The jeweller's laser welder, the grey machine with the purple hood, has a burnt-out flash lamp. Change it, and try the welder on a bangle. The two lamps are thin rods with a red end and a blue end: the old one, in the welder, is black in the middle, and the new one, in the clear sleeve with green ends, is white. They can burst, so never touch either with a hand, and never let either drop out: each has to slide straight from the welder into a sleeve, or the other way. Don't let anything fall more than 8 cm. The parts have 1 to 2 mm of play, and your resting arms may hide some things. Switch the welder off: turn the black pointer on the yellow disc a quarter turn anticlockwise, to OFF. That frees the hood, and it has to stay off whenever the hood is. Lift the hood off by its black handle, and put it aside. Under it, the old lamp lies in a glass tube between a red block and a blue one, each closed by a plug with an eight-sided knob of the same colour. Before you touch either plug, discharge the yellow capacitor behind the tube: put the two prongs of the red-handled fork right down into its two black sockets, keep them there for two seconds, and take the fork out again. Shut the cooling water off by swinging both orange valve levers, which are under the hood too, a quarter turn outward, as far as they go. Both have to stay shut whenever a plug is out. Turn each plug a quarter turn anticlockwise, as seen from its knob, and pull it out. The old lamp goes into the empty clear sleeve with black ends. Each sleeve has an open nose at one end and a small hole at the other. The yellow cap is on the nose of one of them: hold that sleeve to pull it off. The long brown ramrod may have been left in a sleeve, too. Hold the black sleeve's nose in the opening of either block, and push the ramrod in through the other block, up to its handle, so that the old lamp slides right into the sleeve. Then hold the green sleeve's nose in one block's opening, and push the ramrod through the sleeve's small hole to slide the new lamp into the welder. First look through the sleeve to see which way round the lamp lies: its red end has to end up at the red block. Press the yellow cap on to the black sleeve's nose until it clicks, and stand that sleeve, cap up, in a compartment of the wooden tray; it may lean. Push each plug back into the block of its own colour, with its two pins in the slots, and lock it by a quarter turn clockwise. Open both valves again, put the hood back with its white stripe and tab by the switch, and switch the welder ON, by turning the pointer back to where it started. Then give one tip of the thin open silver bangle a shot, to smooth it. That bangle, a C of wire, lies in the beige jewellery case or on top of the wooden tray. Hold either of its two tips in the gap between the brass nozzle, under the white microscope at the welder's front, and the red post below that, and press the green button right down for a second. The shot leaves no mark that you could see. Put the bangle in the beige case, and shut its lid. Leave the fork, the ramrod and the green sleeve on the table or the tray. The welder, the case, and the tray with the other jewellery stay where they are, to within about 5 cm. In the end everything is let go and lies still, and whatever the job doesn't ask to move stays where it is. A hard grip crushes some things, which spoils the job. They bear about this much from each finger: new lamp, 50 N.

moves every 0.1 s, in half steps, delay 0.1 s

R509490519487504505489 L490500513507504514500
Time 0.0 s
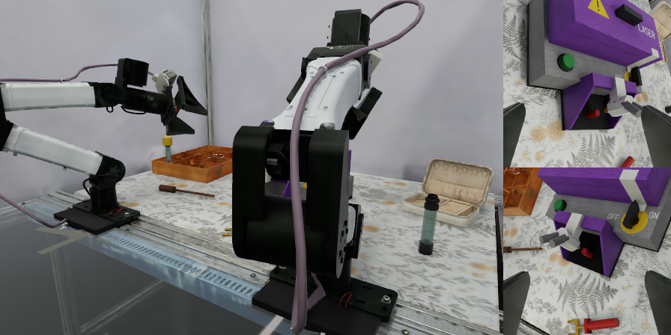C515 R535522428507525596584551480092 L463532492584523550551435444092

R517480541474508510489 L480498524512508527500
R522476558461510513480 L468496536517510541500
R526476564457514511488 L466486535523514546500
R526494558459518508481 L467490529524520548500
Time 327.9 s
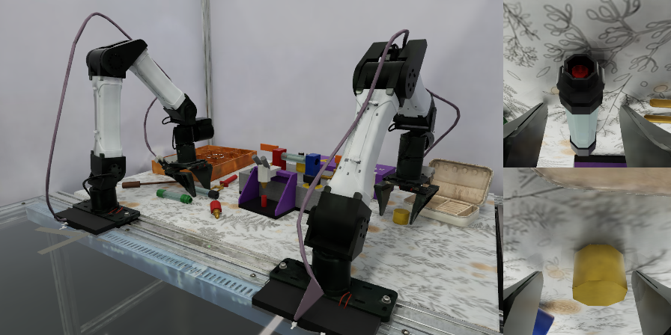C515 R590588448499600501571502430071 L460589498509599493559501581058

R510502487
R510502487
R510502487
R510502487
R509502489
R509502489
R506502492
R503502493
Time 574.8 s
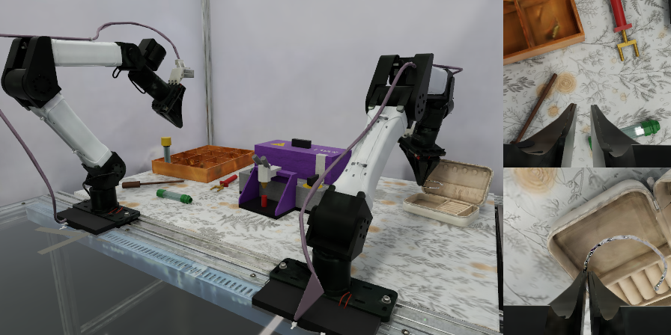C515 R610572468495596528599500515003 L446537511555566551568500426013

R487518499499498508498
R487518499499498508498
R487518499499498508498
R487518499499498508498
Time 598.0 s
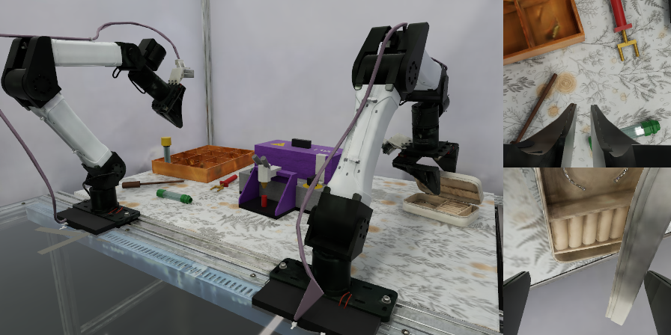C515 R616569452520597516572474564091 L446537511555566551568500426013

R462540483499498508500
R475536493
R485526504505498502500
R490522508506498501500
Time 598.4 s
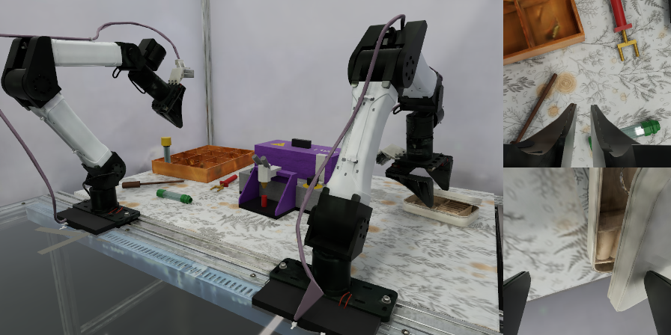C515 R610575446516598511573480565091 L446537511555566551568500426013

R493518510506498501500
R493518510506498501500
R493518510505498502500
R491520509505498502500
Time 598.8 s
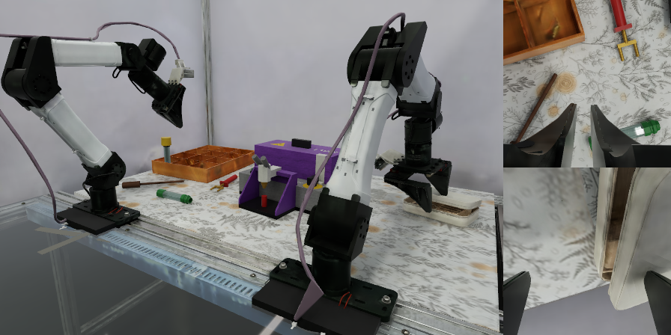C515 R609578446517598512573480565091 L446537511555566551568500426013

R491520509505498502500
R491518509505498502500
R492510512505498502500
R494504513505498502500
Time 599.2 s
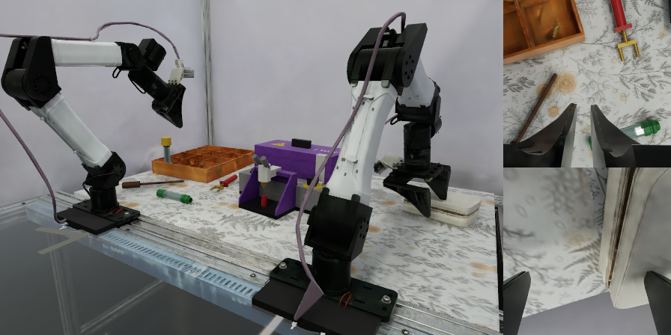C515 R609580445517598512573480565091 L446537511555566551568500426013

R494502513505498502500
R494502513505498502500
R494504513505496502500
R494504513505496502500
R492504512505496502500
R493502510505496502500
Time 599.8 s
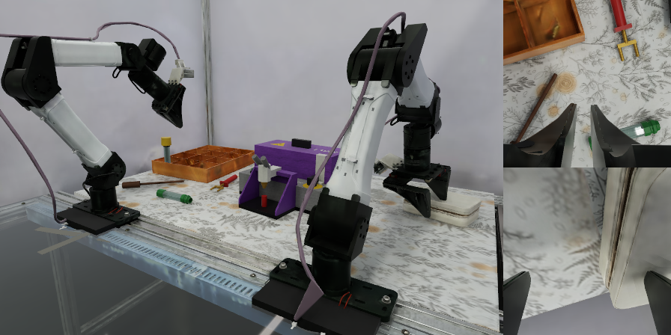C515 R609581445517598512574479564091 L446537511555566551568500426013

R492502512505496502500
R494502513505496502500
R494502513505496502500
R494502513505496502500
R492502512505496504500
R493502510503496503500
R493502510
R493502510
R492502512503496503500
R493506510503496503500
R493508510
R495512511
R496516509
R496514509
R494516508
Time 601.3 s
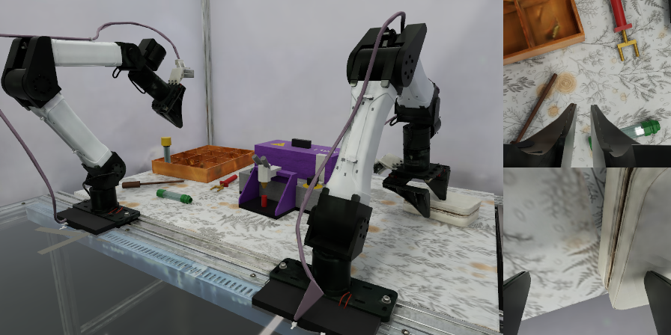C515 R609581446517598513573478564091 L446537511555566551568500426013

R494514508
R494514508
R494514508
R494514508
R494514508
R495512506
R496512505
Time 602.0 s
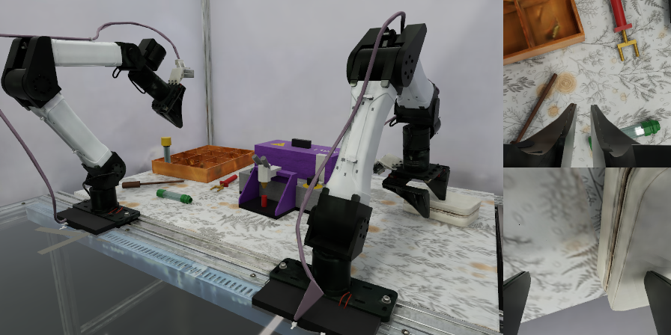C515 R609581446517598514573478564091 L446537511555566551568500426013

R497512503
R495512502
R496512500
R496512500
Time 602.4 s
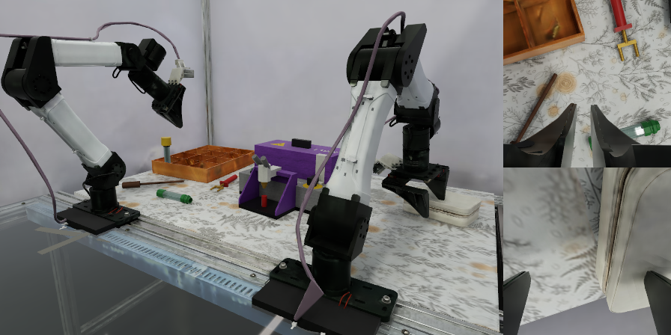C515 R609581447517597515573477564091 L446537511555566551568500426013

R496512500
R496512500
R496510500
R496510500
R496510500
R496510500
R496486498
R496460498
R496436498
R497412501
R501398498
R500392491
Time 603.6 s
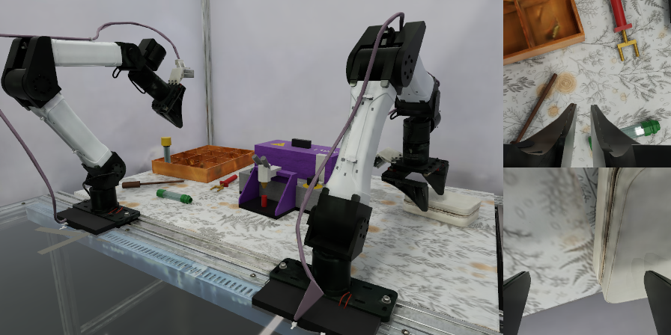C515 R608576448515598515573479565091 L446537511555566551568500426013

R498386486
R496382485
R496404485
R495428482
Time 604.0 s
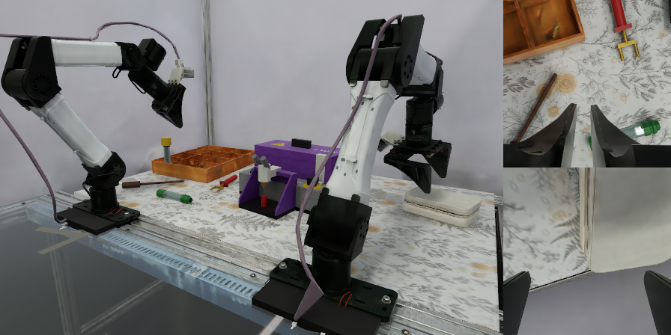C515 R609565449515598515573479565091 L446537511555566551568500426013

R493454481
R496462485
R500460489
R501460492502502495500
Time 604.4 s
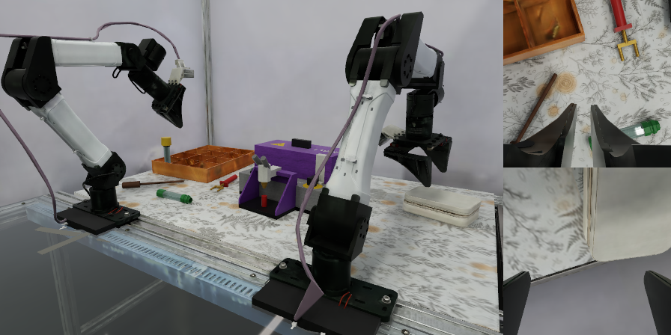C515 R608563448514598513573481565091 L446537511555566551568500426013

R503460493505502494500
R505460494505502494500
R505460494505500494500
R503460493503500493500
R503460493503502493500
R503460493503502493500
R505460494503502493500
R505460494503502493500
R505460494503502493500
R505460494503502493500
R506460492503502493500
R500500500500500500500
R500500500
hold
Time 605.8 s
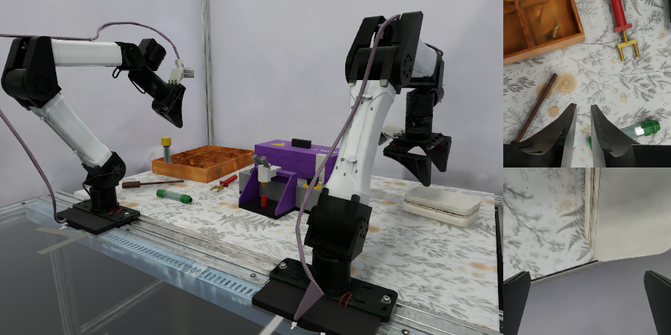C515 R608562448513598513573481566091 L446537511555566551568500426013

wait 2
R502490495499500497500
R506472492502502496500
R507462490502502495500
R507462490503502493500
R508464493503502493500
R507466494503502493500
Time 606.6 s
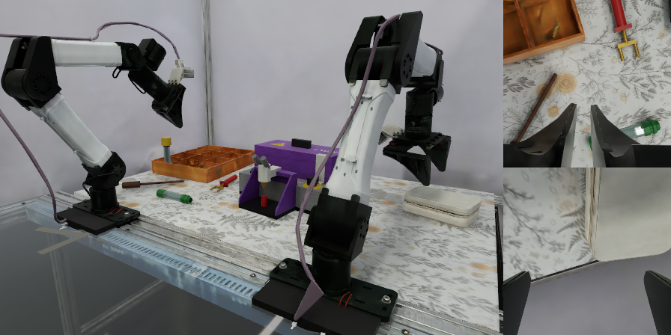C515 R607562448513598514573481566091 L446537511555566551568500426013

R508468493503502493500
R508470493502502495500
R510470493503502493500
R508470493503502493500
R509470495503502493500
R509470495503502493500
R510470493502502495500
R510470493502502495500
R510470493503502493500
R509472495503502493500
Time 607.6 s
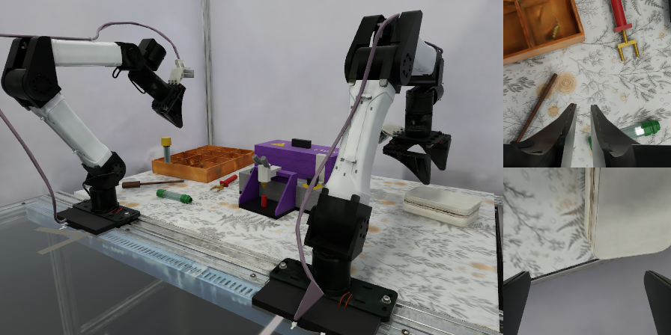C515 R607561448513598514573481566091 L446537511555566551568500426013

R509472495503502493500
R507472494502502495500
R508472493502502495500
R510472493502502495500
R510472493503502493500
R509472495503502493500
R509472495503502493500
R509472495502502495500
R508472493502502495500
R510472493502502495500
R509472495503502493500
R509472495503502493500
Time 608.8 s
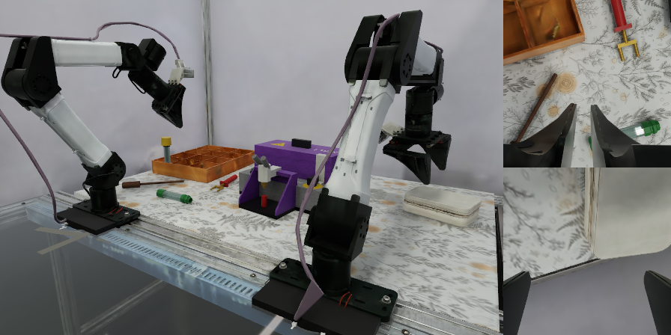C515 R607561448513598514573481566091 L446537511555566551568500426013

R509472495503502493500
R510472493502502495500
R508472493502502495500
R509474495502502495500
